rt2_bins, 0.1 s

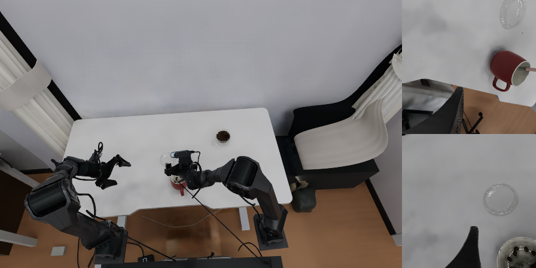R 297 54 187, 64 43 -64, 26 -90 -34, 74. L 257 285 222, 22 -53 -82, 50 -66 56, 99. Camera -163 -49 1139, 54 -2 -84, -7 -100 -2

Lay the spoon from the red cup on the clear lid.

0 122 123 123 128 124 118 72 128 128 128 128 128 128 0
